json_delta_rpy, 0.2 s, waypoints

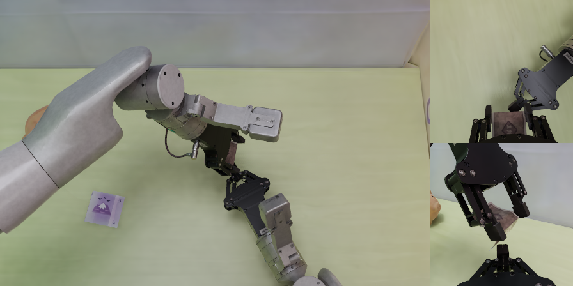R 401 22 101, 88 47 -9, 47 -88 0, 0. L 416 21 154, -9 -49 -87, -98 17 1, 48. Camera 157 52 1027, 30 0 -95, 1 -100 0

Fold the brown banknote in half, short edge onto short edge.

{"right": {"position": {"x": 5.2, "y": 22.9, "z": 10.7}, "rotation": {"roll": 0.3, "pitch": -0.1, "yaw": -0.2}}, "left": {"position": {"x": -0.1, "y": 0.0, "z": 0.0}, "rotation": {"roll": 0.0, "pitch": 0.1, "yaw": 0.0}, "grip": 0.65}}
